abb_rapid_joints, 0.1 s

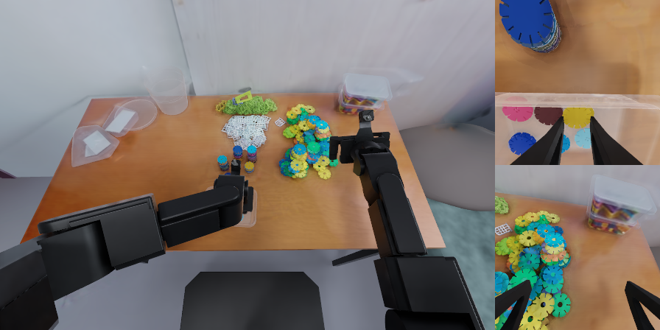R joints -5 9 0 -87 1 0 34, 605 -277 130, 85 -10 -52, -2 -99 17, 99. L joints 28 -16 -77 86 53 63 -60, 440 59 17, 10 0 -99, -5 -100 0, 27. Torso joints 16. Base. Camera 219 25 641, 50 0 -87, 0 -100 0
T_ROB_R: MoveAbsJ [-5.1,9.1,0.1,-86.6,0.7,-0.1,33.7], vmax, fine, tool0;
T_ROB_R: g_MoveTo 99.4;
T_ROB_L: MoveAbsJ [28.1,-16.0,-76.6,86.0,53.2,63.4,-60.2], vmax, fine, tool0;
T_ROB_L: g_MoveTo 27.0;
Set_torso [15.7];
Set_base [0.0,0.0,0.0];

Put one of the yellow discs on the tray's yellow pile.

T_ROB_L: MoveAbsJ [28.1,-15.8,-76.6,86.0,53.2,63.4,-60.2], vmax, fine, tool0;
T_ROB_L: g_MoveTo 24.8;
Set_base [-0.3,0.0,0.0];
